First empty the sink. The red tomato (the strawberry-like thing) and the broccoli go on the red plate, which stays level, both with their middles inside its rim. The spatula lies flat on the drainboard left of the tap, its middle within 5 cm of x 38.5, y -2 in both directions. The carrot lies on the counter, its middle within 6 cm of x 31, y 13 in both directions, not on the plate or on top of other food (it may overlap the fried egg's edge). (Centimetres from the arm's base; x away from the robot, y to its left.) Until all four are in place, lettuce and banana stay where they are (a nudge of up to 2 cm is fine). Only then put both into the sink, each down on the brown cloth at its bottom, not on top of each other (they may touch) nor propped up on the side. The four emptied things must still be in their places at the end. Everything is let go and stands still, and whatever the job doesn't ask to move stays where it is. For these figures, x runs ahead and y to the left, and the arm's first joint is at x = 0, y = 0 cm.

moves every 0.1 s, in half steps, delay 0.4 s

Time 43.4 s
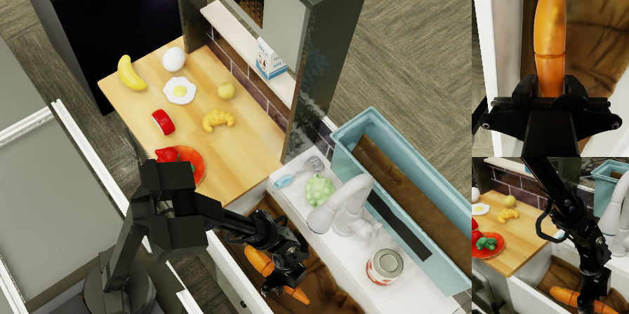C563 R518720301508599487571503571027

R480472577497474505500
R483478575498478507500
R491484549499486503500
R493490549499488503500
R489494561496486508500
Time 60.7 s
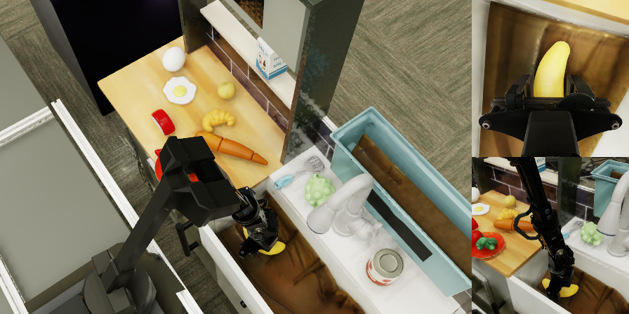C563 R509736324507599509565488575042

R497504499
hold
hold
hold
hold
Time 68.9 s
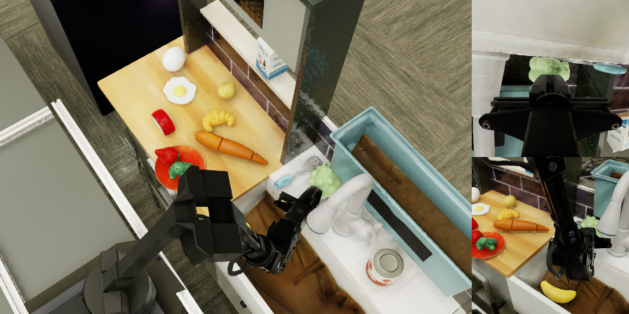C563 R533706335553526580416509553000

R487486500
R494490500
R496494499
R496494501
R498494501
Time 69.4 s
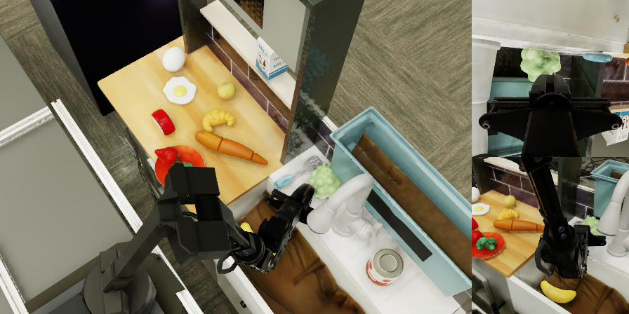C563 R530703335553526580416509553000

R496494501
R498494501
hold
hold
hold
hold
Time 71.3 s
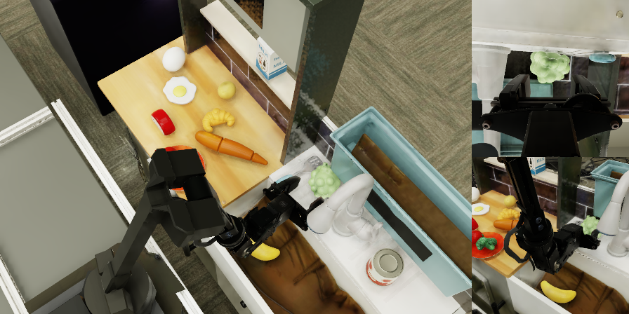C563 R530704335573527563433507574047

hold
R512506511
R526506521500504500500
R530512528
R537508536500502500500
R534508531
R527506529
R522504522
R518502517
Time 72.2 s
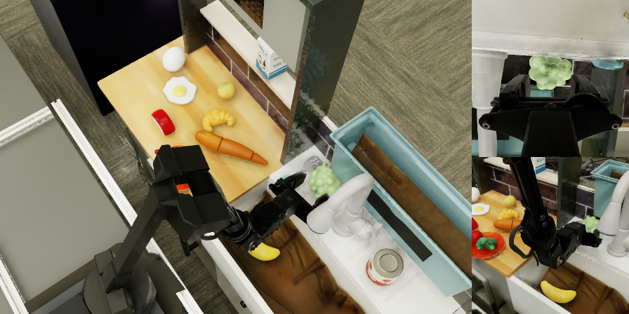C563 R534706338574528561435506576047

R510502511
R504500507
R506500506501500502493
R506502506501500502493
R504500507500500500486
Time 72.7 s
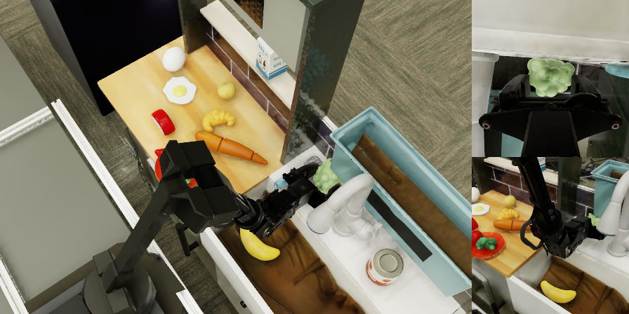C563 R539706342574529560435507576047

R506498506502500499493
R504502505500500500493
R492502501500500500493
R480502496
R470498493
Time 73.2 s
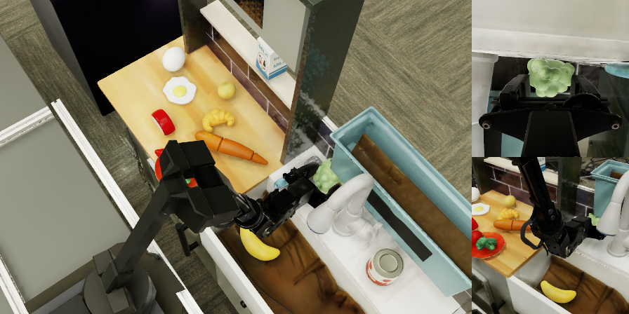C563 R539707342574529560436507576047

R465494491
R464484482
R468472475
R473460475
R475456477
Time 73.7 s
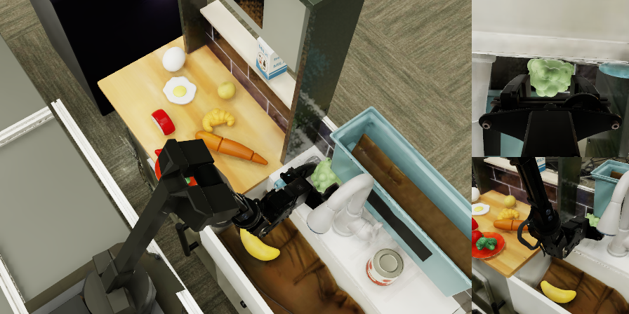C563 R537706342575528560436506577045

R486472484
R496488489
R499494492
R497496492
R497496492
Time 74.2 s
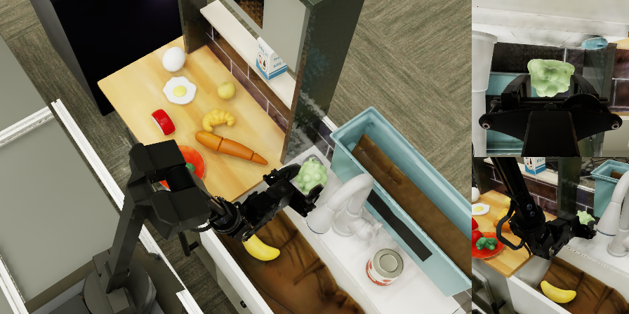C563 R530700339574528561435507575045

R497496492
R500496494
hold
hold
hold
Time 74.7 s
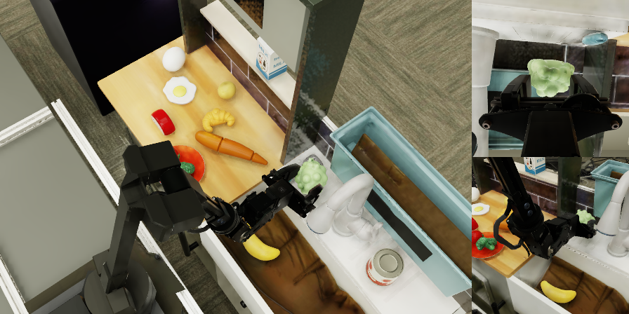C563 R530700339574528561435507576045

hold
R488502483499512509490
R480502465498526518490
R474500460498530518490
R475498462501530515490
R471500465500530513490
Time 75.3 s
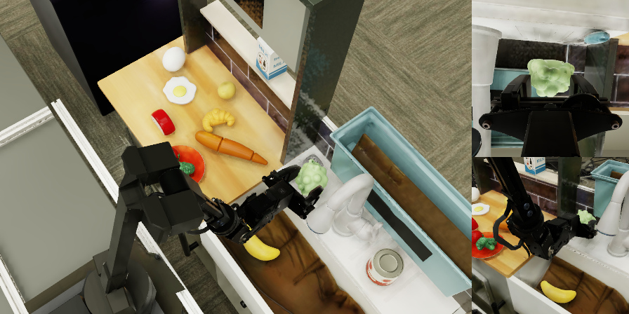C563 R529699337575529560436507577044

R471500463499532511490
R473500465498532507490
R478500465499530504490
R485504469501530504490
R492504471501532502490
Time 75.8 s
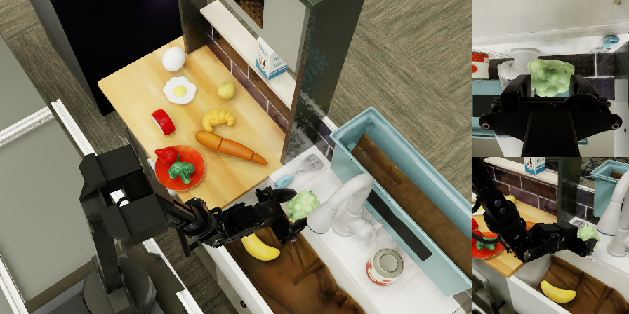C563 R524700324585541534464498593044

R498504482502530506490
R501504489506528511490
R505504496507528515490
R508500499508528512490
R511498502509530508490
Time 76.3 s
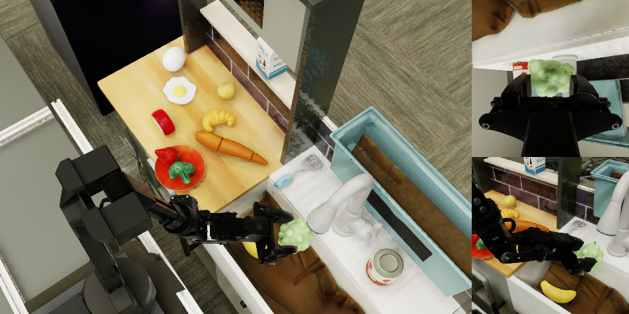C563 R520701314589546505497495600044

R513500502506530506490
R516502503506530504490
R515504501504532505490
R513510500501532504490
R513512500501532502490
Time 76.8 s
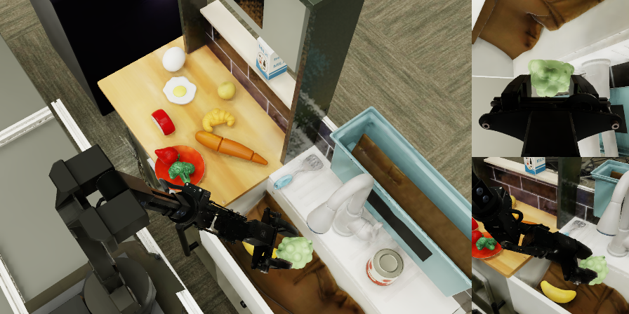C563 R521702309581556481529491595044

R511512501498534501490
R510512499497534499490
R515528493494528494490
R518542485490526489490
R511562482487518487490
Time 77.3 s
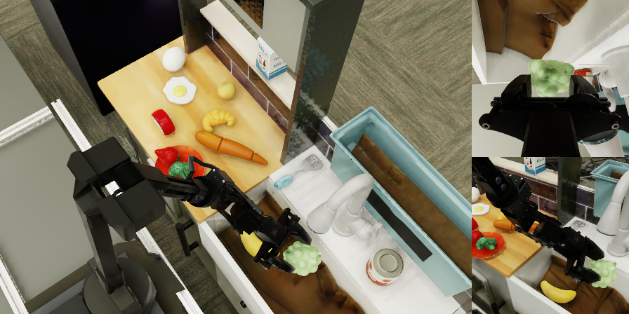C563 R524703307569559458558488580044

R506570481487512486490
R500562481487508492490
R501558483487508492490
R501554483490508489490
R497554486490506491490
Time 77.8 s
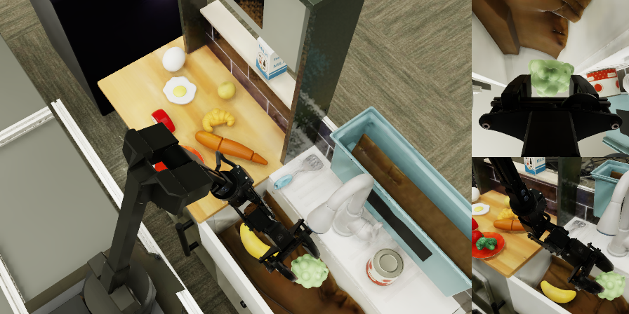C563 R527711303564548440574484565044

R498542488490506495490
R501536496493502498490
R501530497
R501526497
R501522497
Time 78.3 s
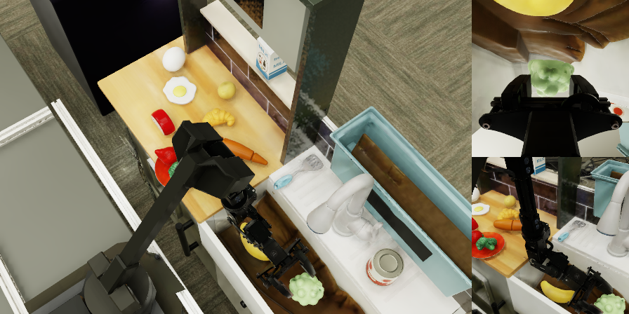C563 R527724299564537432577481562044

R499520498497502499490
R499520498
R499520498
R500518500
R500512500497500499514
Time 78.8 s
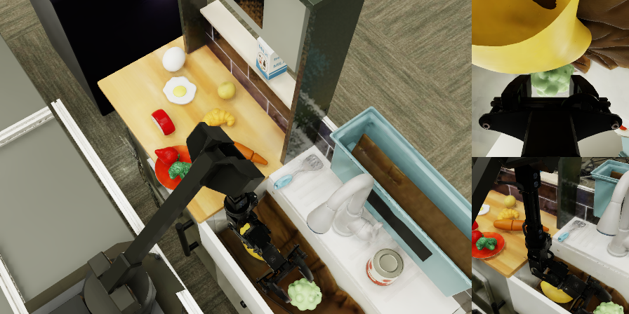C563 R527730299564535431577481561044

R503506501499500498505
R501506502
R503504501
R501504502
R501506502
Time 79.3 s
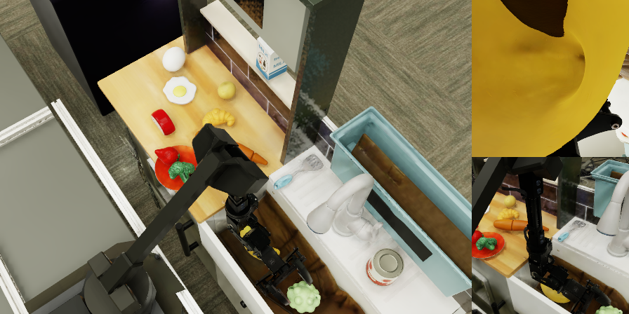C563 R527732298563534430577481561046

hold
hold
hold
hold
R493490504501502504500
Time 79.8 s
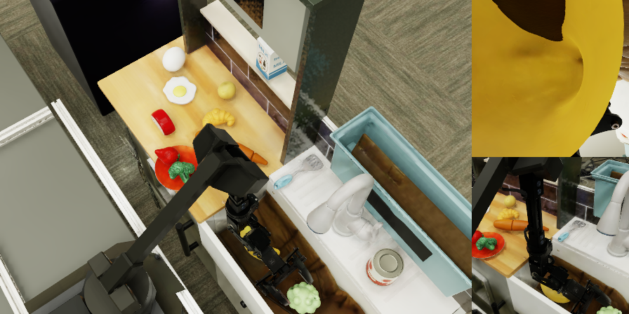C563 R527733298563534430577481561047

R486478509502504506500
R505480484504512513500
R531482462511518520500
R530486456510518516500
R525474449510522516500
R524464454512522523500
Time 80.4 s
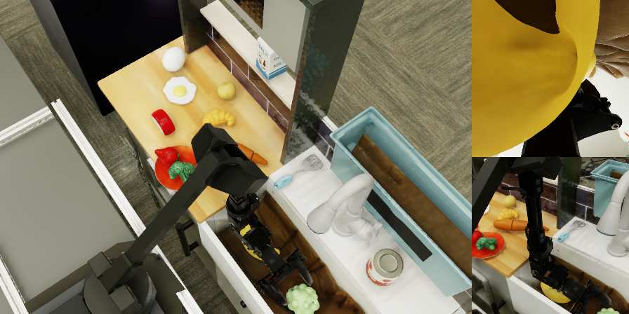C563 R527732298561535429579482559047

R514448466516504522500
R500436481519486519500
R484424497518476517500
R474420505518472515500
R471422508517474513500
